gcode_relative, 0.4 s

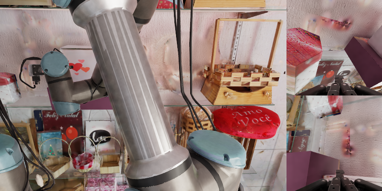R 526 266 175, 88 32 -34, 34 6 94, 0. L 512 531 139, 67 -47 -58, -31 -88 36, 1. Camera -338 -59 421, 92 -5 -38, -5 -100 1

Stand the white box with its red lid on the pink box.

T1 G91 G1 X0.4 Y19.7 Z-4.2 A0.1 B-1.5 C-0.3 S0.4
T2 G91 G1 X-7.0 Y18.7 Z-5.1 A-5.1 B4.0 C4.5 S0.0
